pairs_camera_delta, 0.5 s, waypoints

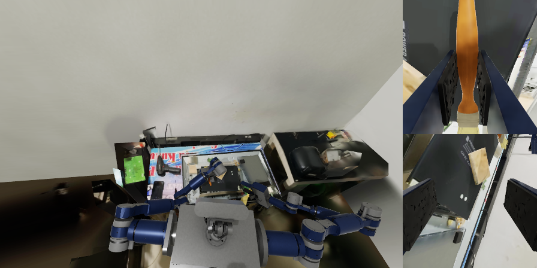R 290 356 1074, -60 -15 79, -36 -83 -43, 60. L 57 330 1173, -6 57 82, -97 16 -18, 15. Camera 1206, 1 -64 -77

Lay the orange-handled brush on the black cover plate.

R: position x=+0 y=+0 z=+0 | L: position x=+0 y=+15 z=+21 rotation rx=-0.2 ry=-0.2 rz=+0.2 grip=+15
